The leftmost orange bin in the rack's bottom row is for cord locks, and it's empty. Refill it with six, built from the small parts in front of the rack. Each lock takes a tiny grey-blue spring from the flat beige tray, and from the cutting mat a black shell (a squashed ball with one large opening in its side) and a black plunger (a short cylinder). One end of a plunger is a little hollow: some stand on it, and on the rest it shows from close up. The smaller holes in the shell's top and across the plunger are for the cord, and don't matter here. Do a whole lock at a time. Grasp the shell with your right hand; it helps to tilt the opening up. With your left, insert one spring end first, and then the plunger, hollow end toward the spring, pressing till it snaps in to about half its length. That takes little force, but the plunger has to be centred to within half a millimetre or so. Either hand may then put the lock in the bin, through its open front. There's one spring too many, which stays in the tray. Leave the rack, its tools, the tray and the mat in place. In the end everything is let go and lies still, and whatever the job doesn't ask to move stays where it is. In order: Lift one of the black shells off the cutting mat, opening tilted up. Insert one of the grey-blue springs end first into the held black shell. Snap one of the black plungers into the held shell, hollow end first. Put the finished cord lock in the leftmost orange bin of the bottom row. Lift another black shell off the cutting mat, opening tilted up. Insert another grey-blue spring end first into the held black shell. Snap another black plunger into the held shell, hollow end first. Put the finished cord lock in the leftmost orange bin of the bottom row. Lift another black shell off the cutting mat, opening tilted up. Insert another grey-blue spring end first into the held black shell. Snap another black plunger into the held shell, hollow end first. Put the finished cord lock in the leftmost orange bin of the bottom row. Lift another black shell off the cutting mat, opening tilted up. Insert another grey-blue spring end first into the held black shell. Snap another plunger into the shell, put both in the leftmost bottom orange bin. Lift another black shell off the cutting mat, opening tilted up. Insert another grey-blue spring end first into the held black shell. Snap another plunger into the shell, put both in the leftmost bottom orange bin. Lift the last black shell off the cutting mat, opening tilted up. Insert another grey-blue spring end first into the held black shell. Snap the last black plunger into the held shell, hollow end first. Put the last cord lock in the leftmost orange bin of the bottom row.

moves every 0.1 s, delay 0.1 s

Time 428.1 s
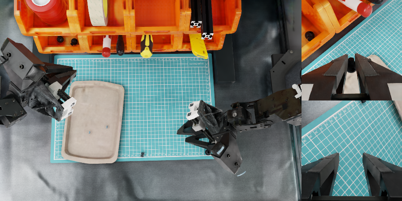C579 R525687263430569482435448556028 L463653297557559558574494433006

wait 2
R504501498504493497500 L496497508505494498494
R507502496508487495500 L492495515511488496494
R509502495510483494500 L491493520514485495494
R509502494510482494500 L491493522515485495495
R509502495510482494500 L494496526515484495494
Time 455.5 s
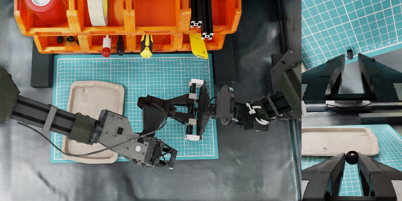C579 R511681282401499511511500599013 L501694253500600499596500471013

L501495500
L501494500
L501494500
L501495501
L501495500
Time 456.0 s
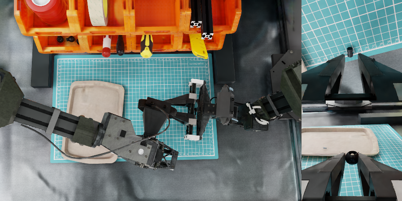C579 R511681282401499511511500599013 L501694252498600500596502473013

L501496501
L501497500
L500498500
L501497500
L500498500
L501498500
L500498500
L500498500
L500498500
L500498500
L500498500
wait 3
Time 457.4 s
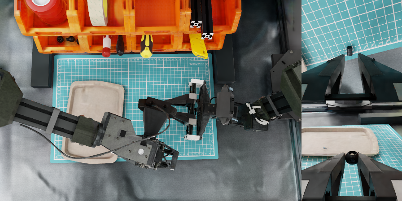C579 R511681282401499511511500599013 L501693252498600500596502473013

hold
hold
L499505501500499500500
L499508502
L498510503500498501500
L498511504500497501500
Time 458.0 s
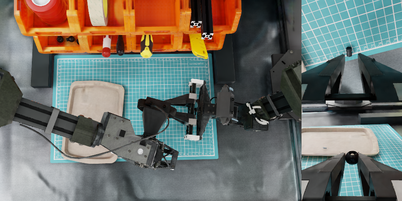C579 R511681282401499511511500599013 L501694252499600500596501474013

L498510504
L498511504
L498513504
L498514504
L498513504
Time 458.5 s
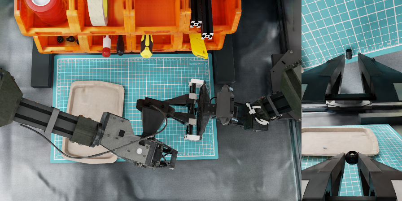C579 R511681282401499511511500599013 L501695252500600499597500475013

L498512504
L497512505501499503500
L497512505501499503500
L497512505501499503500
L497512505501499503500
L498509504
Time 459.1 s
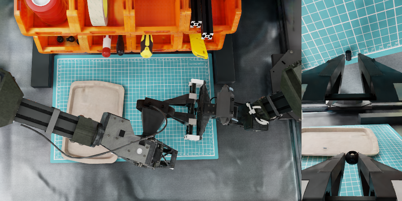C579 R511681282401499511511500599013 L501696252500600499597500475013

L498506503
L499503502
L499502501
hold
hold
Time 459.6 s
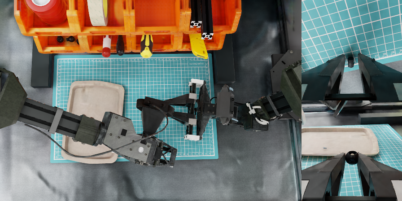C579 R511681282401499511511500599013 L501698253498600500597502476013

hold
L500500500500500500486
L500500500500500500486
L500500500500500500495
L500500499500500500495
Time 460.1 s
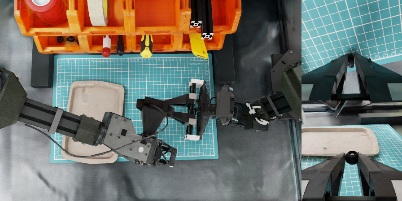C579 R511681282401499511511500599013 L501698253498600500597502476006

L500500500500500500495
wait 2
L500489499498505493494
L501478499496510487494
L501474503496513482495
L503474506496515480495
L504477510497515479494
L503480512498514479494
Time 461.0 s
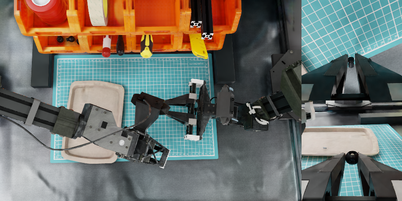C579 R511681282401499511511500599013 L500694255516599494590483461006

L503481512499514479494
L503482512501514479495
L503483512502514479494
L502483512503514478494
L503482512504513478494
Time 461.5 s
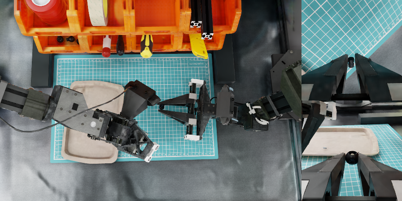C579 R511681282401499511511500599013 L500690260539592489574462445006

L502482512504512478494
L502484511506512478494
L502484512507512478495
L502484512508511478494
L501485510507511481495
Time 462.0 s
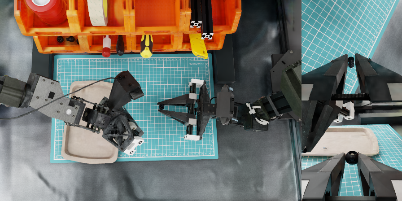C579 R511681282401499511511500599013 L500685266564575486546448428006

L501488508507506485495
L501487508507504484495
L501486510508504482495
L500485512510505480495
L500484514511506479495
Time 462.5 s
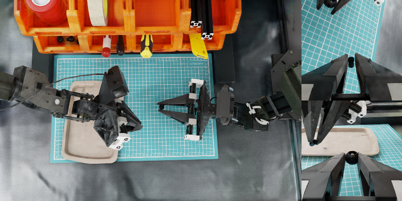C579 R511681282401499511511500599013 L500682270579560485523449417006

L500484514513506479495
L500485513514505479495
L500485513514504479495
L499489513514503481495
R489501499500499498490 L499493513514502484495
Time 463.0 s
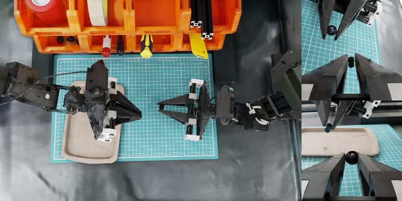C579 R511681282401499511511500599013 L500675276592536488502463407006

R481501497 L499495511512501487495
R477498497500499498490 L499497508510501489495
R479497500 L499499506507500492495
R486497501 L504501504509500490495
R492497503 L508502503511501488495
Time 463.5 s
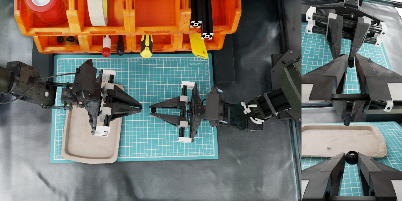C579 R506682280400504509509499600013 L500672279597522490495476403006

R495496503 L509502503510501489495
R496496503 L510499502509500490495
R496496502 L510498501508500490495
R496497502 L510499500507500490495
R497497502 L510499500507500490495
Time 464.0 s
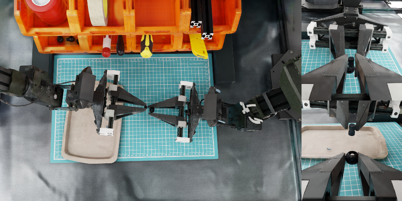C579 R504682280400503509509499600013 L503673280599508490491492401006

R498497502 L509499500506499492495
L506499500504499495495
L503498500502499497495
L502498500
L502498500
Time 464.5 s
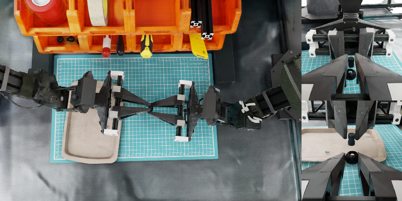C579 R504681281401503510510499600013 L506673280600502491491498400006

L501498499
hold
hold
hold
hold
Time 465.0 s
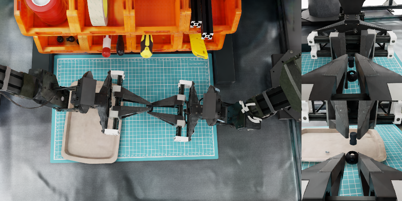C579 R504681281401503510510499600013 L506673280600501492492499400006

L500503499
L501507499
L500506499
L500504499
L500504500
L500505500
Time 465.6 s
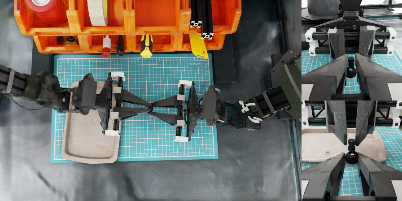C579 R504681281400503510510499600013 L506675280600501492492499400006

L500504501
L500502501
L499503500
L499503500
L499503500
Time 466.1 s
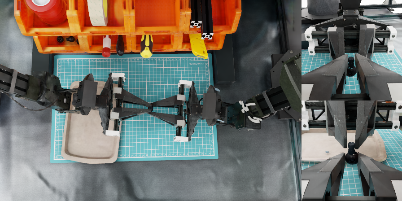C579 R504681281401503510510499600013 L506676280600500492492499400006

L498504500
L498503500
L498504500
L499504500
L499503500
L499504500
L499503500
L499503500
L499502500
L499502500
L499502500
L499502500
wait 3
L500497500
L501492500
L501493500
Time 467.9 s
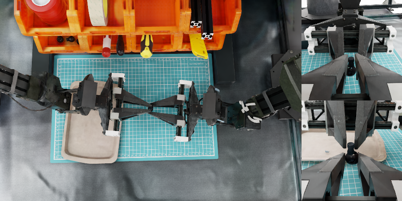C579 R504681281401503510510499600013 L506676280600500492492500400006

L501493500
L500494501
L500494502
L500495502
L500496502
L500498502
L500499503
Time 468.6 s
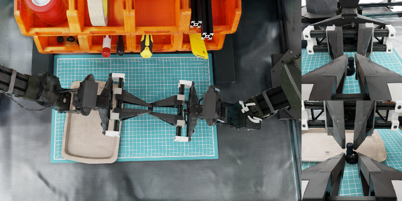C579 R504681281401503510510499600013 L506676279600501491491500400006

L500500503
L500500503
L500501503
L499501503
L499500503
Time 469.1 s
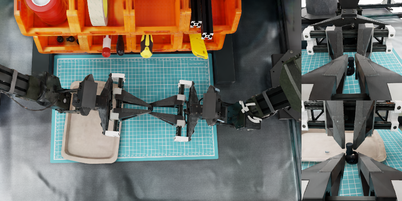C579 R504681281401503510510499600013 L506676279600500491491500400006

L499501503
L499501503
L499501503
L500501503
L500501502
L500501502
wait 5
L500498501
L500495501
L500493501
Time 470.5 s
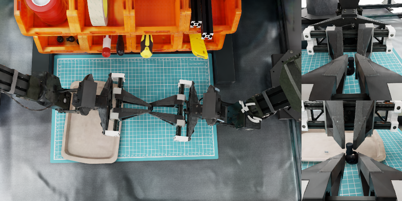C579 R504681281401503510510499600013 L506676280600500491491500400006

L500491500
L500490499
L501491499
L501492499
L501492499
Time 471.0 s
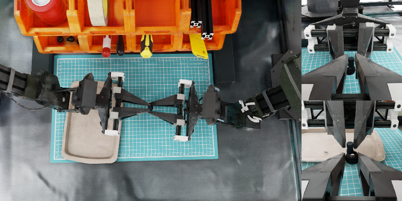C579 R504681281401503510510499599013 L506676280600502491491500400006

L501492499
L501492499
L501492499
L501493499
L501493499
L501495499
L501496499
L501496499
L501496499
L501497499
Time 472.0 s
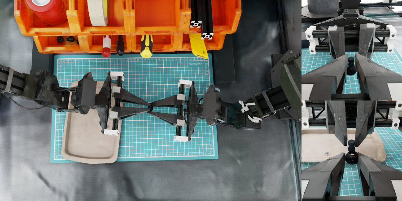C579 R504681281401502510510499600013 L505675280600502492492500400006

L501498499
L501498499
L501498499
L501499499
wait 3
L501501500
L502503500
L502505501
L501507501
L500510502
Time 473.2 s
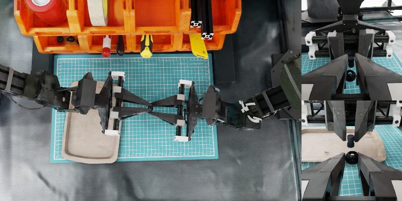C579 R504681281401503510510499600013 L506673280600499491491500400006

L499510502
L499510502
L498510502
L498509502
L498509502
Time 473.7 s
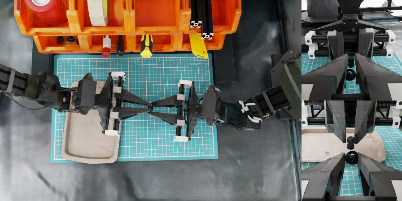C579 R504681281401503510510499600013 L506674280600499491491500400006

L498510502
L499510502
L499511502
L499508502
L499504501
L499502501
